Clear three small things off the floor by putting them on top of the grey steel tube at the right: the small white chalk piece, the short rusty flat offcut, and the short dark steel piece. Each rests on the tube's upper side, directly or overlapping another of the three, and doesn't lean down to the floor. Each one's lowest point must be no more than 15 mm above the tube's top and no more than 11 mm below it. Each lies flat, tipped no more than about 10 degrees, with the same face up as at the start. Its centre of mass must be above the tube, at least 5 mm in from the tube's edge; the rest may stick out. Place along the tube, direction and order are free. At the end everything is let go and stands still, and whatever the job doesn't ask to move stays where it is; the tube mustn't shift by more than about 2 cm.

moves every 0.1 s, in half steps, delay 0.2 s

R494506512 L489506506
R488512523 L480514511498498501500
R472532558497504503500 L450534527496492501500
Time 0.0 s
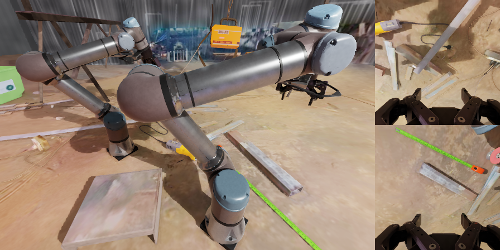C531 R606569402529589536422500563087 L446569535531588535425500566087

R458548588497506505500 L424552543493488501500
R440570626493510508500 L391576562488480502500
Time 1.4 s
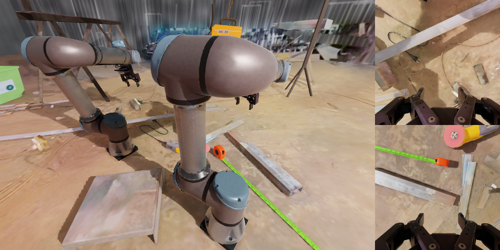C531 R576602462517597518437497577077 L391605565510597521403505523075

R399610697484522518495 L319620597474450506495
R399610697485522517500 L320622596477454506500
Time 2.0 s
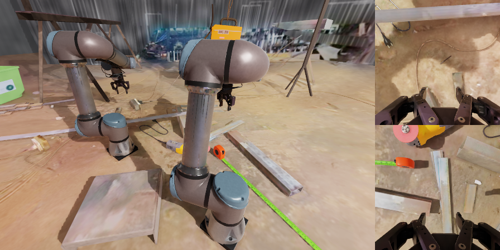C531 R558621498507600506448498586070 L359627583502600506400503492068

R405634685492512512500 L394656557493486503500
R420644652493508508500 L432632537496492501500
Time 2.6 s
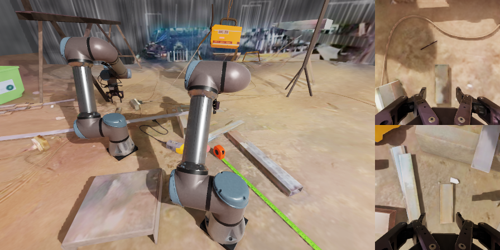C531 R543644529500600500455500589070 L340651594500600500402500480068

R491546515 L497514500
R495526507 L499506498
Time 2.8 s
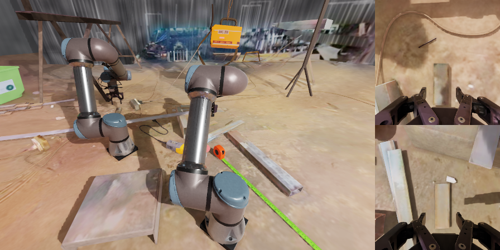C531 R541651532500600500456500590070 L339654594500600500402500480068

R497514503
R497508503
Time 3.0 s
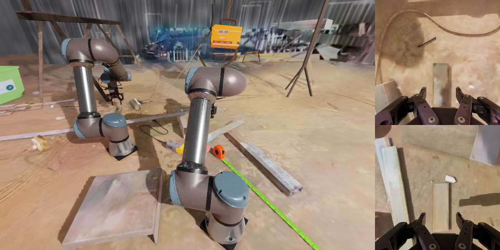C531 R540655533500600500456500590070 L339656594500600500402500480068

R498506501 L500496500
R498504501 L501496502
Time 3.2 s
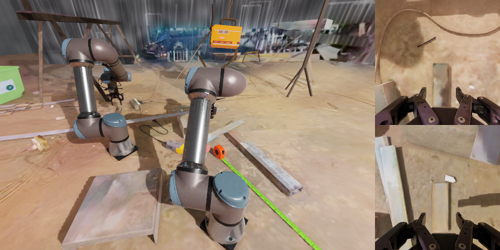C531 R540655534500600500456500590070 L339656594500600500402500480068

L501496502
L501496502
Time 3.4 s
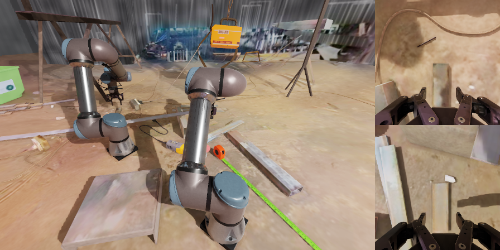C531 R540656534500600500456500590070 L339656594500600500402500480068

L501496502
L501496502
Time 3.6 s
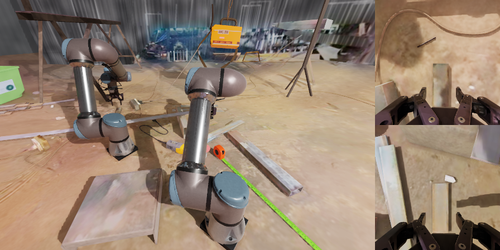C531 R540656534500600500456500590070 L339656594500600499402500480068

hold
hold
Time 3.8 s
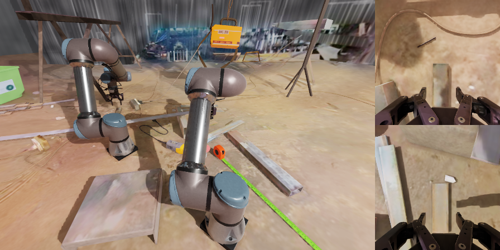C531 R540656534500600500456500590070 L339656594500600499402500480068

hold
hold
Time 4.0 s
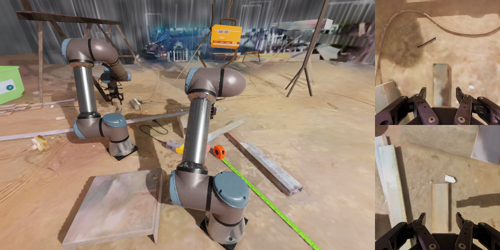C531 R540656534500600500456500590070 L339655594500600500402500480068

hold
R500512500 L497514500
R498526501 L497528500
R498558501 L497560500
R498590501 L496592498
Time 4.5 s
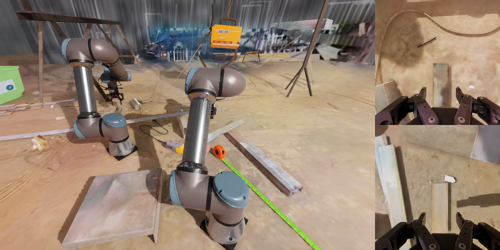C531 R540656534500600500456500590070 L339655594500600500402500480068

R497592500 L496592498
R499586498 L496586498
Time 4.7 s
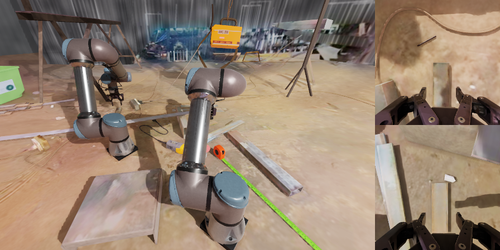C531 R540659534500600500456500590070 L339658594500600500402500480068

R499566498 L497566497
R499550498 L497550497
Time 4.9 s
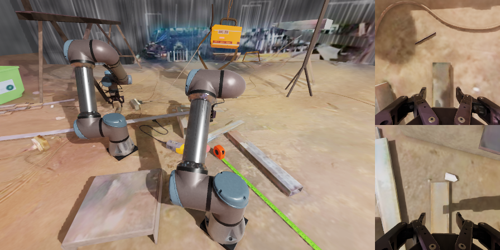C531 R540664534500600500456500590070 L339663595500600500402500480068

R499534498 L499534496
R499522498 L499522496
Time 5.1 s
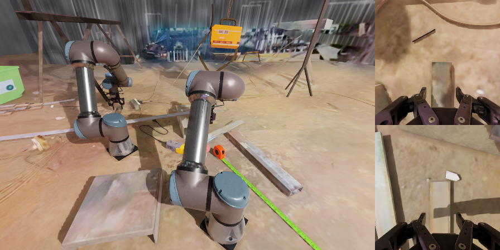C531 R540668534500600500456500590070 L338668595500600500402500480068

R499514498 L499514496
R499508498 L499510496
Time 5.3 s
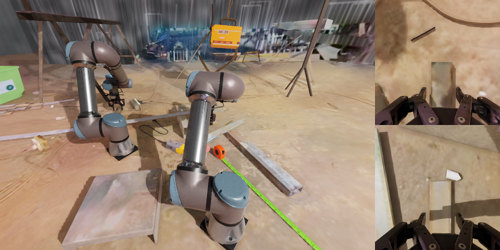C531 R540671534500600500456500590070 L338670595500600500402500480068

R499504498498500501460 L497506497500500500460
R499502498498500501460 L497504497500500500460
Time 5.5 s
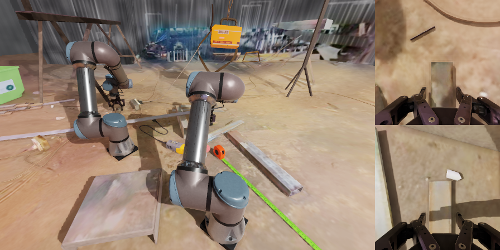C531 R540671534500600500456500590070 L338670595500600500402500480068

R499498498500500500460 L499502498500500500460
hold
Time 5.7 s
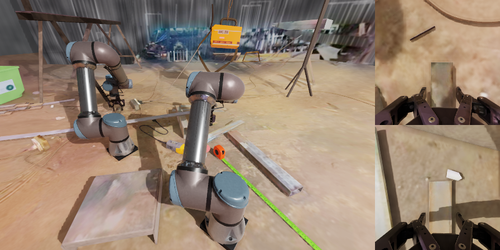C531 R540672534500600500456500590070 L338671594500600500402500480068

R501494502500500500460 L500498500500500500460
R501492502500500500460 L500496500500500500460
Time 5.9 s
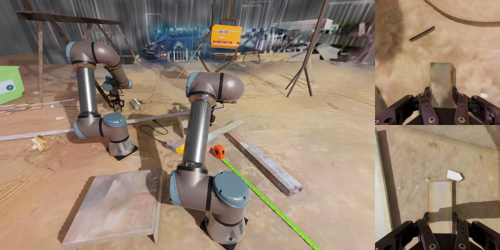C531 R540672534500600500456500590053 L338671594500600500402500480052

R501484502500500500460 L500486500500500500460
R501474502500500500460 L500478500500500500460
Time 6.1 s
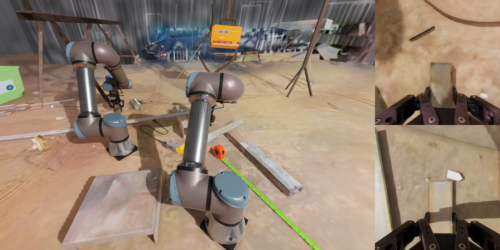C531 R540672534500600500456500590051 L338671594500600500402500480050

R501448502 L500450500
R501424502 L500424503
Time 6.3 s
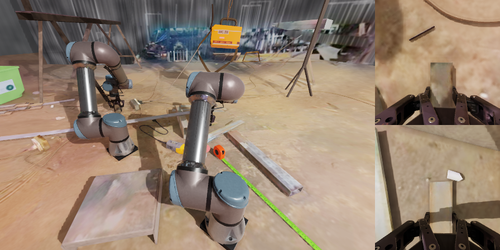C531 R540672534500600499456500590051 L338671594500600500402500480050

R501420502 L501418504
R501424502 L500422503
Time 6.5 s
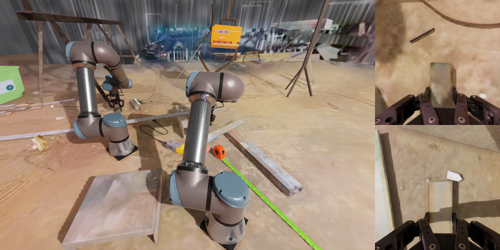C531 R540670534500600499456501590051 L338669594500600499402500480050

R501444502 L500442503
R501462502 L500460503
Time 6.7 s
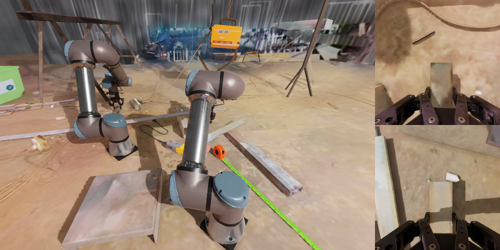C531 R540664534500600499456501590051 L338663594500600500402500480050

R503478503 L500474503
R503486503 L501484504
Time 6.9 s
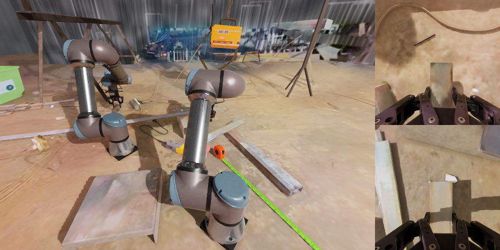C531 R540662534500600499456501590051 L338661594500600500402500480050

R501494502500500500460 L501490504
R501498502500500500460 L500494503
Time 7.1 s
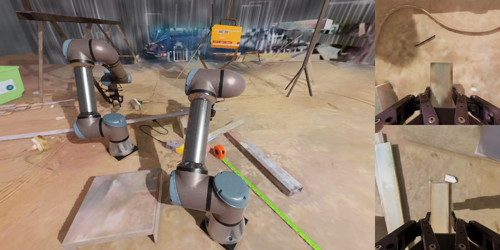C531 R540660534500600499456500590043 L338660594500600500402500480050

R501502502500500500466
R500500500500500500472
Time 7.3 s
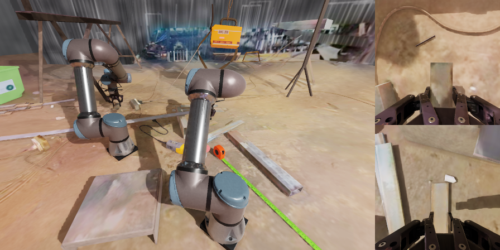C531 R540659534500600500456500590031 L338658594500600500402500480050

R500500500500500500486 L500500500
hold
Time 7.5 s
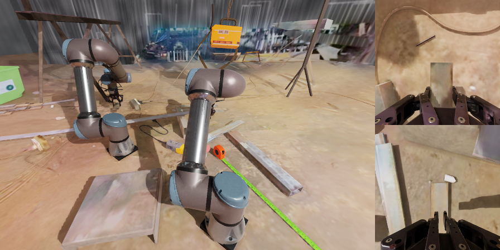C531 R540659534500600500456500590007 L338658594500600500402500480050

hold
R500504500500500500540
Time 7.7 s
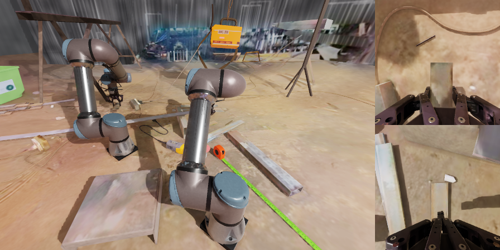C531 R540659534500600500456500590000 L338658594500600500402500480050

R500508500500500500540
R499520498500500500540
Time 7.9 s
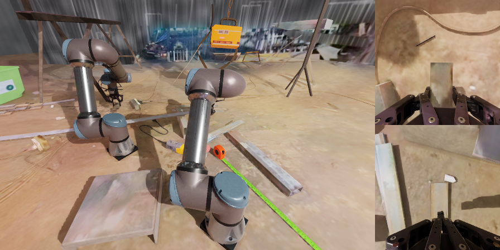C531 R540659534500600500456500590000 L338658594500600500402500480050

R499532498500500500540
R497550497500500500540
